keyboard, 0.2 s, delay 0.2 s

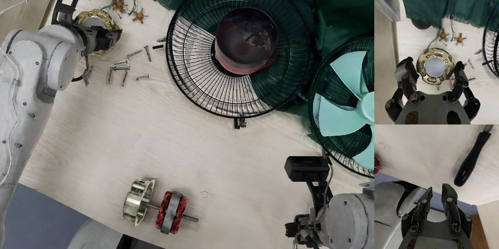R 205 849 -63, -18 98 -10, 98 18 2, 22. L -190 880 343, 17 82 54, 96 0 -29, 93. Camera 926, 0 99 16, 100 0 0

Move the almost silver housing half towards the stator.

L> d33 r1 s41 k2 e9 x41
